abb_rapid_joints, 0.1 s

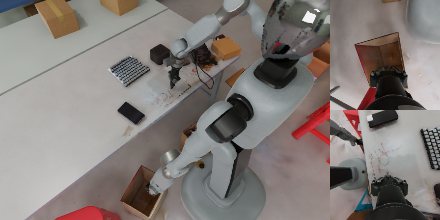R joints 35 80 -111 78 82 -31 -27, 507 -38 23, 2 17 -99, 98 -18 -1, 2. L joints 54 -68 73 -15 -22 0 -3, 227 424 -463, 25 11 -96, -96 -11 -26, 16. Camera -152 625 1105, 42 -39 -82, -68 -74 0
T_ROB_R: MoveAbsJ [35.0,80.0,-111.1,77.8,82.1,-31.1,-26.6], vmax, fine, tool0;
T_ROB_R: g_MoveTo 1.6;
T_ROB_L: MoveAbsJ [53.7,-67.9,73.3,-14.5,-22.0,-0.1,-2.6], vmax, fine, tool0;
T_ROB_L: g_MoveTo 15.7;

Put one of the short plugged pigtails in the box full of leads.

T_ROB_R: MoveAbsJ [39.2,77.4,-111.5,80.5,81.6,-31.4,-28.0], vmax, fine, tool0;
T_ROB_R: g_MoveTo 0.0;
T_ROB_L: g_MoveTo 17.0;
